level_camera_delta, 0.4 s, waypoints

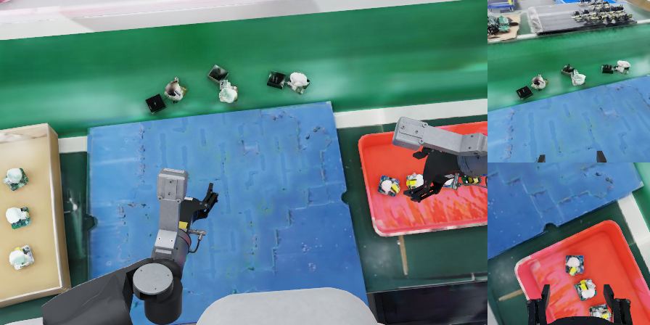R 323 960 287, -32 94 11, 33 1 94, 70. L -102 987 267, 11 60 80, 99 0 -14, 69. Camera 1085, 0 95 31, 100 0 0

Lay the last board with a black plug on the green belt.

done
